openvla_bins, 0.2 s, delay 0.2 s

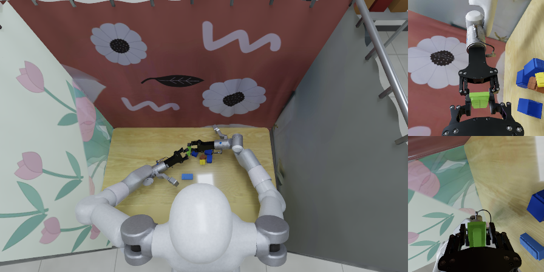R -69 62 1237, -96 9 26, 26 62 75, 42. L -92 90 1221, 86 -50 11, 26 61 75, 31. Camera 1288, -1 -41 -91

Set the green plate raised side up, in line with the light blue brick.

136 127 126 128 128 128 157 119 134 129 130 111 137 63
